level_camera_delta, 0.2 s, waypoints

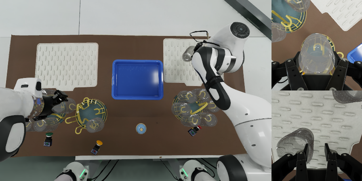R 367 763 278, 0 100 5, 5 5 -100, 40. L -336 606 1, 0 100 0, 69 0 73, 69. Camera 856, 2 99 12, 100 -2 0

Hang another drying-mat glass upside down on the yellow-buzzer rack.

R500514509501499500501 L501530499500500499460
